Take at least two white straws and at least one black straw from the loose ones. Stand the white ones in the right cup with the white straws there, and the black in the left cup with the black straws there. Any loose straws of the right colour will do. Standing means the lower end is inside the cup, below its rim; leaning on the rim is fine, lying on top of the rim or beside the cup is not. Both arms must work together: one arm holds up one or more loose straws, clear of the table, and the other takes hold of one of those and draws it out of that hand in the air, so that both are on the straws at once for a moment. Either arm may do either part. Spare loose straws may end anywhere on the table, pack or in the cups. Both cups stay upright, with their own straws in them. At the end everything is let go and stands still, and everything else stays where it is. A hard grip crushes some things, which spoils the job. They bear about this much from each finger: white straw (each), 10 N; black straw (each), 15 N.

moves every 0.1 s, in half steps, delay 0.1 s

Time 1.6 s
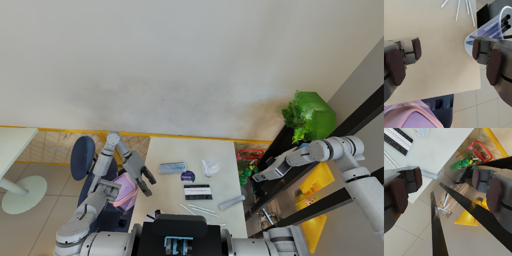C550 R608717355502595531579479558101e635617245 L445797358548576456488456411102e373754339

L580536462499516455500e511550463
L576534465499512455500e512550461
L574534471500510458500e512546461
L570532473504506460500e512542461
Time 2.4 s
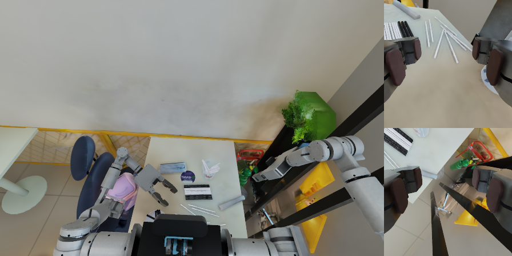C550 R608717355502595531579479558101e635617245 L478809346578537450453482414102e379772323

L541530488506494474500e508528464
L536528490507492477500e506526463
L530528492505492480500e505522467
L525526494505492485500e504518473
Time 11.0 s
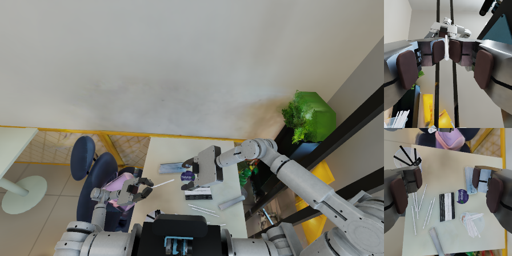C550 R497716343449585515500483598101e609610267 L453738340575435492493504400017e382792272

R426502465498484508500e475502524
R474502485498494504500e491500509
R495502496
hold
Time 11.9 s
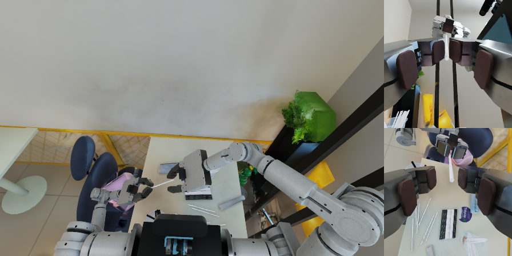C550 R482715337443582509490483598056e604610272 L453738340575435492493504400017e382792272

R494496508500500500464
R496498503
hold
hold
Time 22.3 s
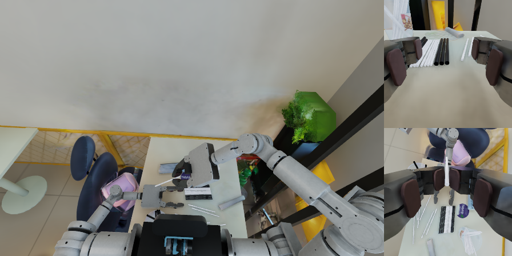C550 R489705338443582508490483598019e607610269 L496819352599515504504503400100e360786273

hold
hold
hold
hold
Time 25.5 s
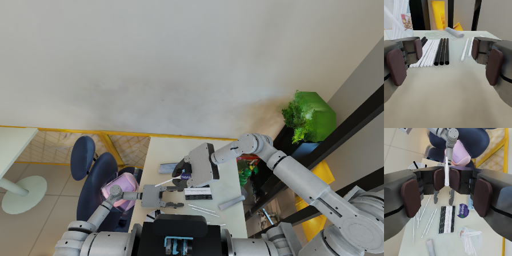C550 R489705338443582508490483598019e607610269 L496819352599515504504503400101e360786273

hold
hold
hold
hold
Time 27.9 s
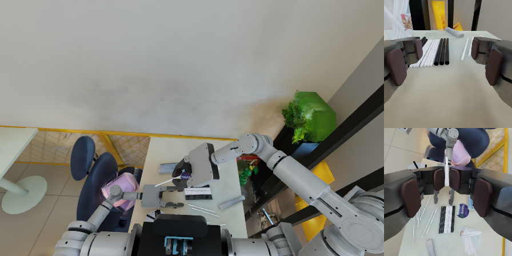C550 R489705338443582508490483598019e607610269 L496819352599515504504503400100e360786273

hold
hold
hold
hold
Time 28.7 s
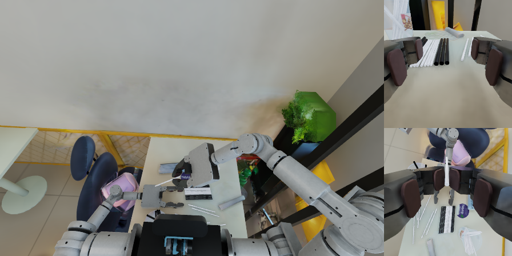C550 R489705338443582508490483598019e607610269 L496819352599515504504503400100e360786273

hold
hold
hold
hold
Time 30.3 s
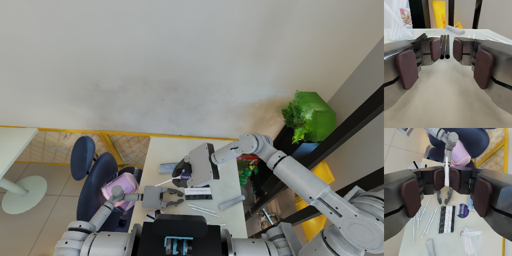C550 R489705338443582508490483598019e607610269 L497824352599513505504504400028e363787273

L500506500
L500506500
L500504500
L502504501501500498505
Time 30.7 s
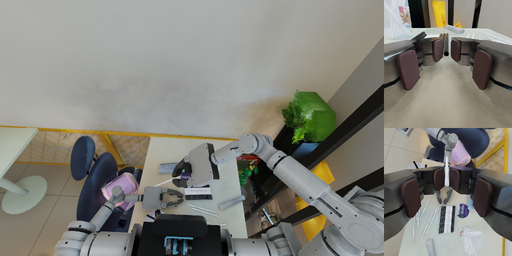C550 R489705338443582508490483598019e607610269 L496826352599513505504504400028e363788273

L502504501
L502504501e497498507
L502504501500500500506e494498508
L503506499
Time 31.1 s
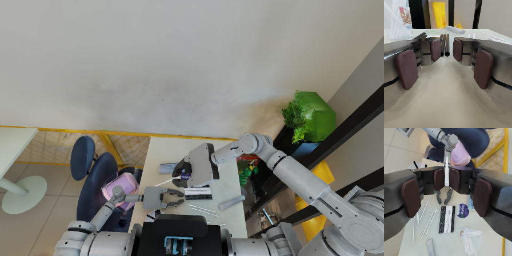C550 R489705338443582508490483598019e607610269 L497826352599512505504504400032e364788274

L502504501
L502502501500500500506
L502502501
L500504500
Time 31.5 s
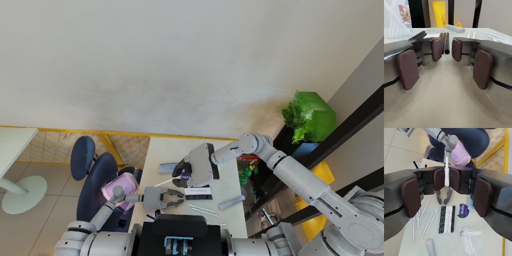C550 R489705338443582508490483598019e607610269 L497827352599512505504504400028e364788274

L500504500500500500505
hold
hold
hold
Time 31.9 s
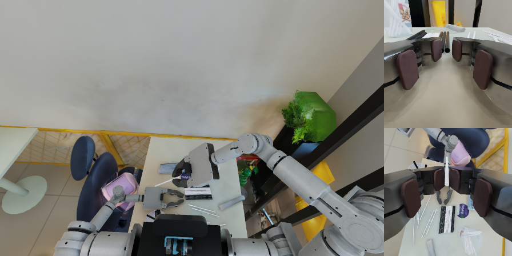C550 R489705338443582508490483598019e607610269 L497828352599512505504504400031e364788274

hold
hold
hold
hold
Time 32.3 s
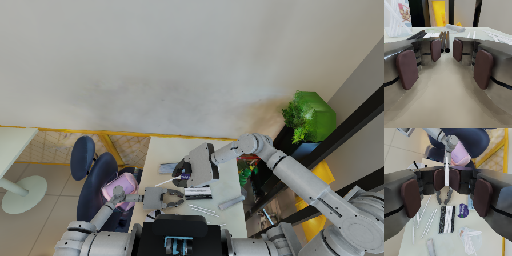C550 R489705338443582508490483598019e607610269 L497828352599512505504504400028e364788274

L500500500500500500505
hold
hold
L500500500500500500506
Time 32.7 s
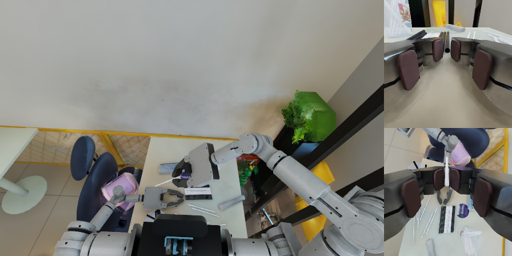C550 R489705338443582508490483598019e607610269 L497828352599512505504504400028e364788274

hold
hold
L501500498500500500506
hold
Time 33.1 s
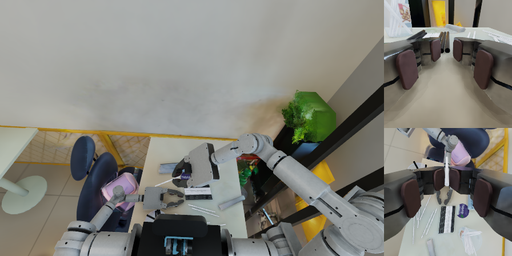C550 R489705338443582508490483598019e607610269 L497828352599512505504504400031e364788274

hold
L500500500500500500506
hold
hold
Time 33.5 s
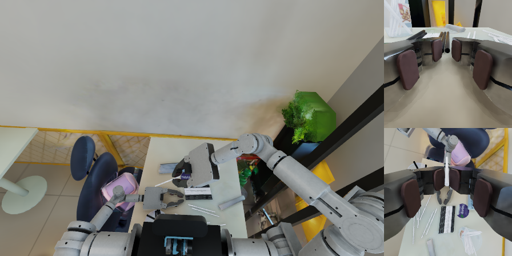C550 R489705338443582508490483598019e607610269 L497828352599512505504504400028e364788274

hold
hold
hold
hold
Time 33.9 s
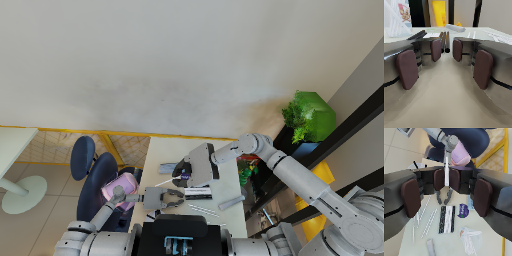C550 R489705338443582508490483598019e607610269 L497828352599512505504504400032e364788274

hold
hold
hold
hold
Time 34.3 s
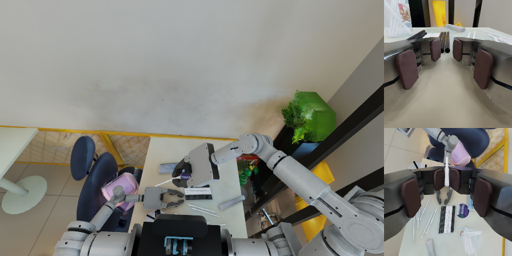C550 R489705338443582508490483598019e607610269 L497828352599512505504504400028e364788274

L500500500500500500505
L500500500
hold
L500500500500500500506
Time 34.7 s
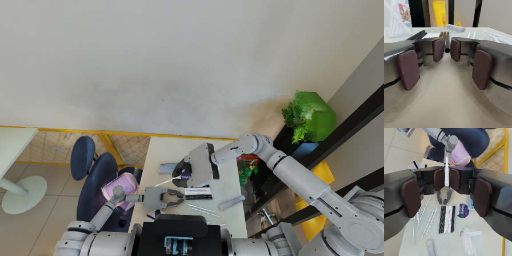C550 R489705338443582508490483598019e607610269 L497828352599512505504504400028e364788274

hold
hold
L499500502500500500506
hold
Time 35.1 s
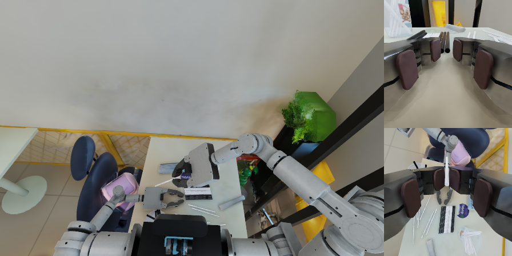C550 R489705338443582508490483598019e607610269 L497828352599512505504504400031e364788274

hold
L500500500500500500506
hold
hold
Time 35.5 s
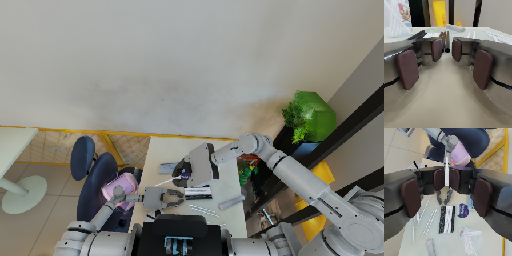C550 R489705338443582508490483598019e607610269 L497828352599512505504504400027e364788274

L500500500500500500505
hold
hold
hold
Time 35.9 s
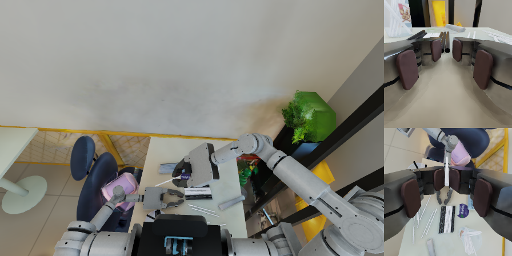C550 R489705338443582508490483598019e607610269 L497828352599512505504504400031e364788274

hold
hold
hold
hold
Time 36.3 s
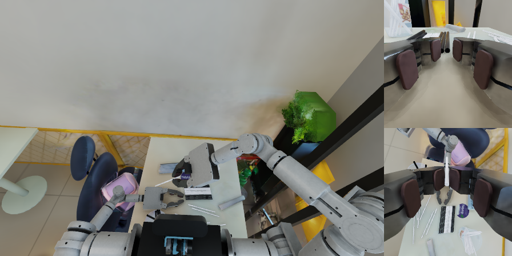C550 R489705338443582508490483598019e607610269 L497828352599512505504504400028e364788274

L500500500500500500505
hold
hold
L500500500500500500506
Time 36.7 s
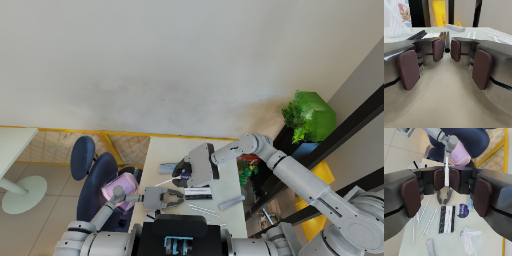C550 R489705338443582508490483598019e607610269 L497828352599512505504504400028e364788274

hold
hold
L500500500500500500506
hold
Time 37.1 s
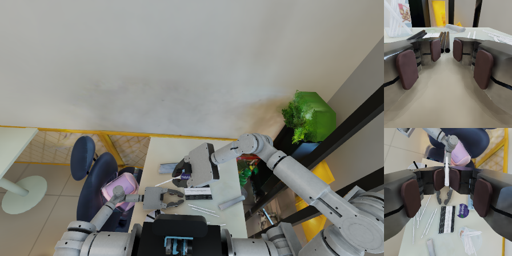C550 R489705338443582508490483598019e607610269 L497828352599512505504504400031e364788274

hold
L500500500500500500506
hold
hold
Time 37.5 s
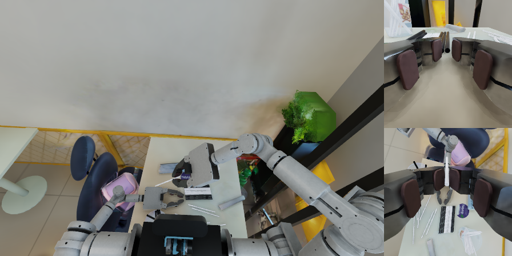C550 R489705338443582508490483598019e607610269 L497828352599512505504504400028e364788274

L500500500500500500505
hold
hold
hold
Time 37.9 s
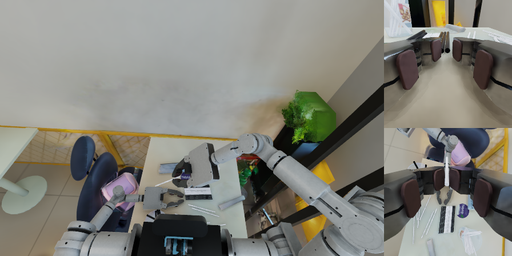C550 R489705338443582508490483598019e607610269 L497828352599512505504504400031e364788274

hold
hold
hold
hold
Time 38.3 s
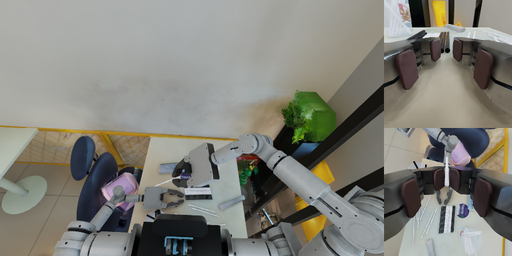C550 R489705338443582508490483598019e607610269 L497828352599512505504504400028e364788274

L500500500500500500505
hold
hold
L500500500500500500506
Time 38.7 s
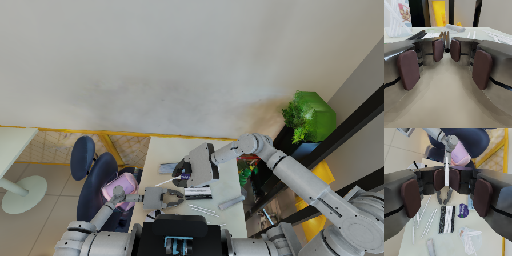C550 R489705338443582508490483598019e607610269 L497828352599512505504504400028e364788274

hold
hold
L500500500500500500506
hold
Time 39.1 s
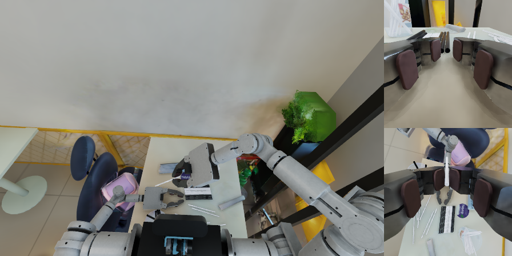C550 R489705338443582508490483598019e607610269 L497828352599512505504504400031e364788274

hold
L500500500500500500506
hold
hold
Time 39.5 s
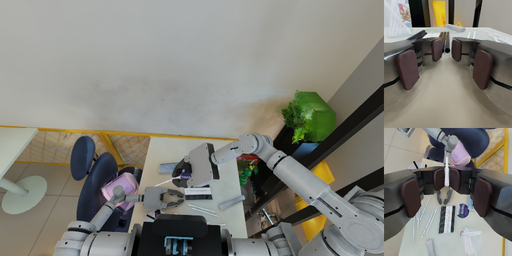C550 R489705338443582508490483598019e607610269 L497828352599512505504504400028e364788274

hold
hold
hold
hold
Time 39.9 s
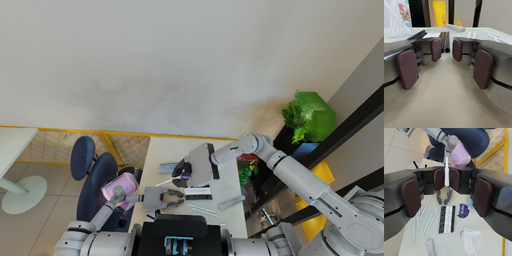C550 R489705338443582508490483598019e607610269 L497828352599512505504504400031e364788274

hold
hold
hold
hold
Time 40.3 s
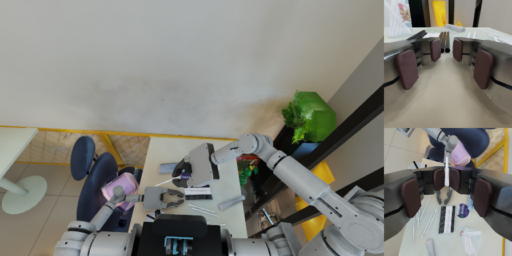C550 R489705338443582508490483598019e607610269 L497828352599512505504504400028e364788274

L500500500500500500505
hold
hold
L500500500500500500506
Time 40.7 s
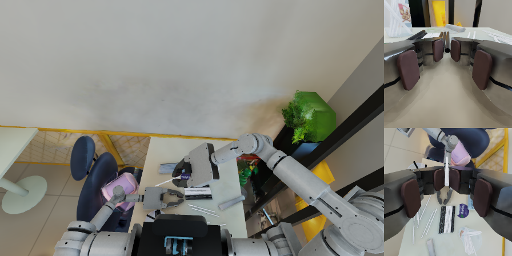C550 R489705338443582508490483598019e607610269 L497828352599512505504504400028e364788274

hold
hold
L500500500500500500506
hold
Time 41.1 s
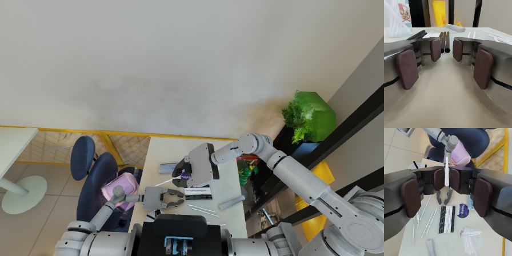C550 R489705338443582508490483598019e607610269 L497828352599512505504504400030e364788274

hold
L500500500500500500505
hold
hold
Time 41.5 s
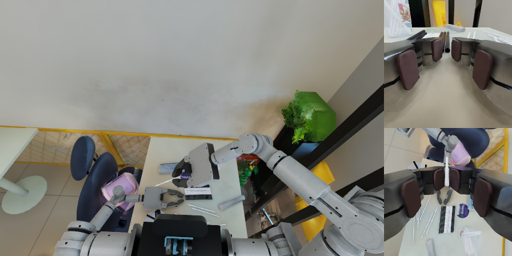C550 R489705338443582508490483598019e607610269 L497828352599512505504504400027e364788274

L500500500500500500505
hold
hold
hold
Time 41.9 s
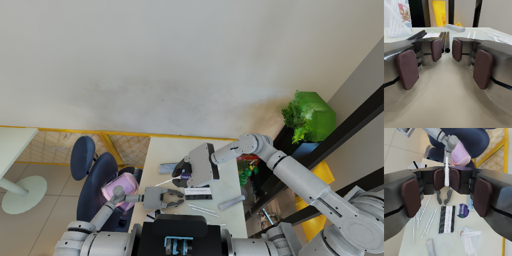C550 R489705338443582508490483598019e607610269 L497828352599512505504504400031e364788274

hold
hold
hold
hold
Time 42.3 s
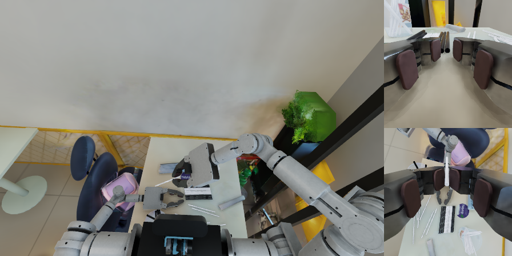C550 R489705338443582508490483598019e607610269 L497828352599512505504504400028e364788274

L500500500500500500505
hold
hold
L500500500500500500506
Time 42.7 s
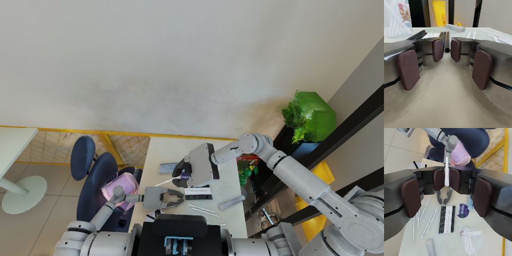C550 R489705338443582508490483598019e607610269 L497828352599512505504504400028e364788274

hold
hold
L500500500500500500506
hold
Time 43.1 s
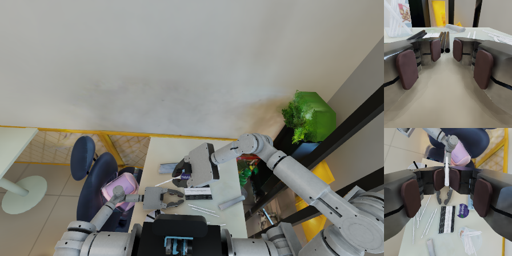C550 R489705338443582508490483598019e607610269 L497828352599512505504504400031e364788274

hold
L500500500498500499506
hold
hold
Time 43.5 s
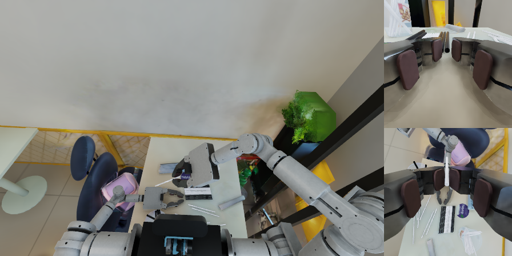C550 R489705338443582508490483598019e607610269 L497828352599512505504504400028e364788275

hold
hold
hold
hold
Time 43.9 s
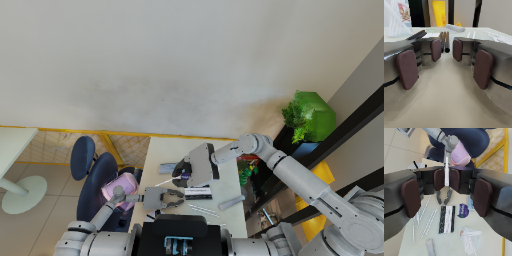C550 R489705338443582508490483598019e607610269 L497828352599512505504504400032e364788275

hold
hold
hold
hold
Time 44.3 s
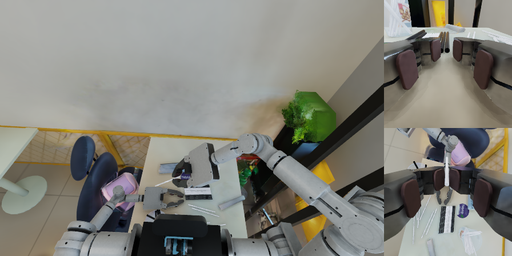C550 R489705338443582508490483598019e607610269 L497828352599512505504504400028e364788275

L500500500500500500506
hold
hold
L500500500502500501506
